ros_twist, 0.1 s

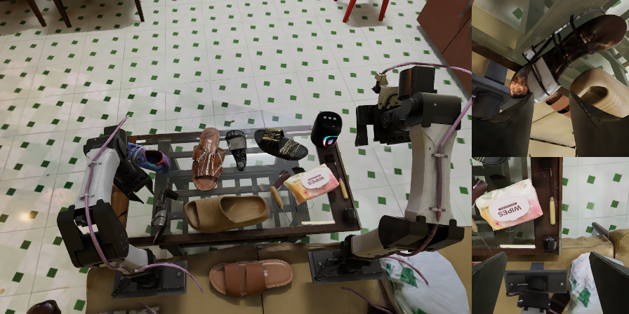R 269 -356 308, 46 -1 -89, -1 -100 1, 87. L 228 318 126, -2 -5 -100, 68 -73 2, 37. Camera -134 48 964, 50 -3 -87, -7 -100 -1

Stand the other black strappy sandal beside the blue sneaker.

right_twist: {linear: {x: 0.000, y: 0.000, z: 0.000}, angular: {x: 0.00, y: 0.00, z: 0.00}}
right_gripper: {position: 0.087}
left_twist: {linear: {x: -0.061, y: -0.010, z: 0.002}, angular: {x: -0.33, y: 0.48, z: 0.90}}
left_gripper: {position: 0.053}
